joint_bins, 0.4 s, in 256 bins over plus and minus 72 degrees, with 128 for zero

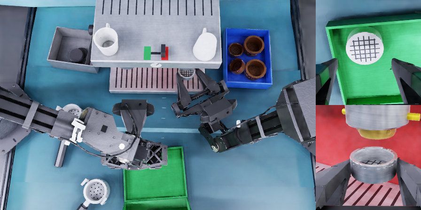R joints 13 37 36 -105 92 164, 116 -67 94, 88 46 14, 46 -89 -1, 43. L joints -15 19 9 0 61 -106, -111 62 62, 0 -1 -100, 1 -100 1, 54. Camera -173 -2 801, 27 1 -96, 2 -100 -1

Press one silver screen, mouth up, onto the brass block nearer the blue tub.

127 128 128 127 128 128 0 128 128 128 128 128 128 210
